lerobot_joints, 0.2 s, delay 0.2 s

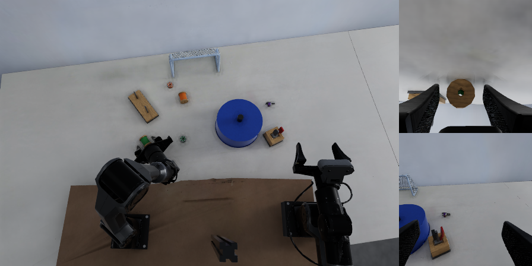R joints -5 1 1 1 17 1, 187 -312 213, 96 -7 -27, -8 -100 -1, 100. L joints -37 108 -29 89 47 22, 294 231 20, 62 39 -67, -53 85 1, 56. Camera -11 44 991, 33 -1 -95, -7 -100 -1
{"right_j1.pos": -5.3, "right_j2.pos": 0.7, "right_j3.pos": 0.7, "right_j4.pos": 1.0, "right_j5.pos": 17.1, "right_j6.pos": 0.7, "right_grip.pos": 100, "left_j1.pos": -37.1, "left_j2.pos": 107.6, "left_j3.pos": -28.7, "left_j4.pos": 88.5, "left_j5.pos": 46.5, "left_j6.pos": 21.8, "left_grip.pos": 56}

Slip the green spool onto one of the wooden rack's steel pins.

{"right_j1.pos": -5.3, "right_j2.pos": 0.7, "right_j3.pos": 0.8, "right_j4.pos": 1.0, "right_j5.pos": 17.1, "right_j6.pos": 0.7, "right_grip.pos": 100, "left_j1.pos": -37.1, "left_j2.pos": 107.7, "left_j3.pos": -28.7, "left_j4.pos": 88.5, "left_j5.pos": 46.3, "left_j6.pos": 21.6, "left_grip.pos": 21}
